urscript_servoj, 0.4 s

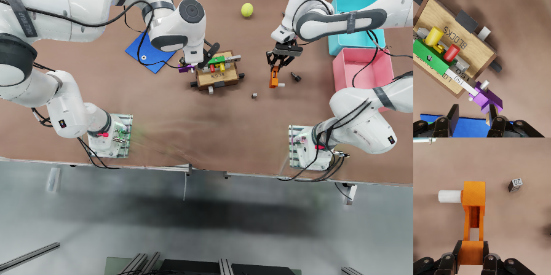R joints -55 49 80 -134 -42 113 -119, 343 -311 89, -38 1 -92, 5 100 -1, 27. L joints -63 -5 3 -132 17 130 53, 290 101 224, 22 5 -97, -80 57 -15, 41. Camera -246 9 1035, 22 1 -98, 6 -100 0
servoj([-0.9586, 0.8576, 1.3943, -2.3458, -0.7334, 1.9645, -2.0722]) # right
rq_move(175) # right
servoj([-1.1048, -0.0817, 0.0472, -2.3101, 0.2926, 2.2640, 0.9230]) # left
rq_move(131) # left

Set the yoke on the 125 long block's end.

servoj([-1.0624, 0.7888, 1.4490, -2.4289, -0.6757, 2.1691, -1.7479]) # right
rq_move(255) # right
servoj([-1.1485, 0.0780, 0.0114, -2.1737, 0.4426, 2.2537, 0.3643]) # left
rq_move(130) # left
